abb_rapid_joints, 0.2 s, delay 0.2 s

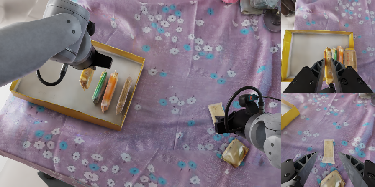R joints -1 -6 -37 -120 99 20 -26, 364 -277 64, 48 13 -87, 18 -98 -5, 54. L joints 8 -55 6 -90 -141 46 59, 483 86 130, 25 -6 -97, -31 -95 -2, 14. Camera 101 -4 859, 39 -5 -92, -3 -100 4
T_ROB_R: MoveAbsJ [-1.4,-6.0,-37.1,-120.2,99.0,19.6,-26.4], vmax, fine, tool0;
T_ROB_R: g_MoveTo 53.5;
T_ROB_L: MoveAbsJ [7.6,-54.9,5.6,-89.9,-140.7,46.0,59.2], vmax, fine, tool0;
T_ROB_L: g_MoveTo 14.0;

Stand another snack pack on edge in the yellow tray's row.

T_ROB_R: MoveAbsJ [-4.0,-9.5,-38.7,-118.6,98.8,15.4,-28.6], vmax, fine, tool0;
T_ROB_R: g_MoveTo 54.5;
T_ROB_L: MoveAbsJ [6.1,-56.0,10.2,-88.7,-139.0,45.3,56.4], vmax, fine, tool0;
T_ROB_L: g_MoveTo 10.1;
